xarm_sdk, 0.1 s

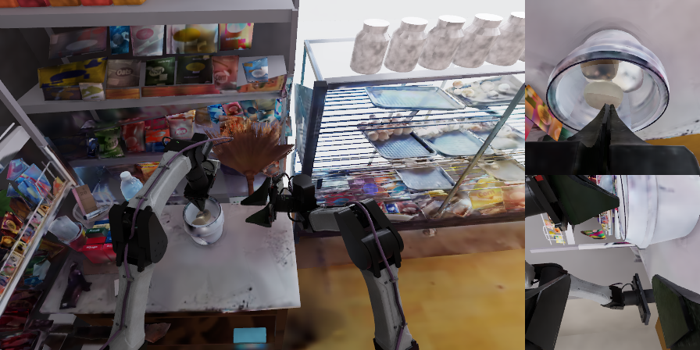R 411 38 138, 17 98 -10, -2 -10 -100, 86. L 442 190 124, 17 -5 -98, -26 -97 0, 0. Camera -106 -11 825, 70 0 -71, -2 -100 -1
right.set_servo_cartesian([410.6, 38.4, 138.4, -95.6, 0.2, -9.8])
right.set_gripper_position(839)
left.set_servo_cartesian([441.5, 190.3, 124.4, 179.9, -10.2, -14.9])
left.set_gripper_position(0)

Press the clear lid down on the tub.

right.set_servo_cartesian([410.6, 38.5, 138.5, -95.5, 0.2, -9.8])
right.set_gripper_position(847)
left.set_servo_cartesian([435.5, 192.3, 86.6, 180.0, -5.0, -14.9])
